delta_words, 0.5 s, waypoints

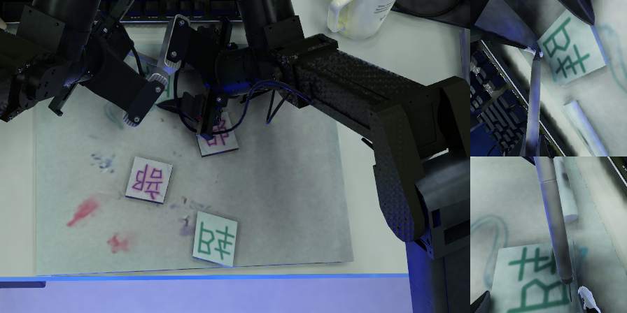R -8 858 440, -77 62 12, 16 2 99, 58. L -75 791 456, 34 77 55, -54 63 -56, 8. Camera 874, 9 93 37, 100 -9 0

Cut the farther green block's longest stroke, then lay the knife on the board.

R right 0 tipaway 0 close 11 L left 2 down 8 near 4 tipaway 0 close 8
